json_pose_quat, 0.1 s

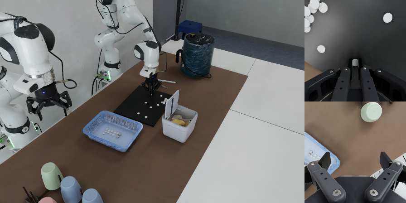R 430 -444 321, 0 0 -100, -66 -75 0, 88. L 453 247 23, 0 0 -100, -72 -69 0, 13. Camera 1109 -836 943, -40 68 -62, 85 52 1
{"right": {"position": [0.430, -0.444, 0.321], "rotation": [0.002, 0.936, -0.351, -0.002], "gripper": 0.088}, "left": {"position": [0.453, 0.247, 0.023], "rotation": [0.002, -0.920, 0.392, 0.001], "gripper": 0.013}}

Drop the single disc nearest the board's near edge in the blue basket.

{"left": {"position": [0.452, 0.244, 0.046], "rotation": [0.002, -0.921, 0.390, 0.001], "gripper": 0.000}}
